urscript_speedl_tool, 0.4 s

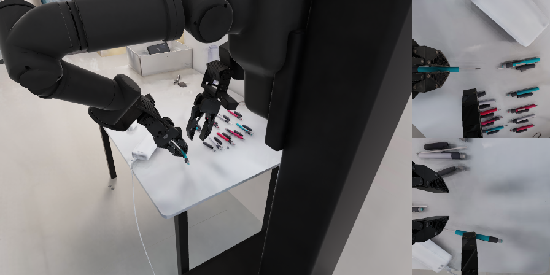R -33 549 864, -29 95 -13, -83 -32 -45, 43. L -76 559 791, 37 83 41, 83 -50 27, 11. Camera 617, 1 54 84, 100 -1 0

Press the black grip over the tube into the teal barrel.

speedl(in_tool([-0.026, -0.084, 0.011, 0.43, 0.10, -0.37]), a=5) # right
rq_move(152) # right
speedl(in_tool([0.000, 0.000, 0.000, 0.00, 0.00, 0.00]), a=5) # left
rq_move(255) # left
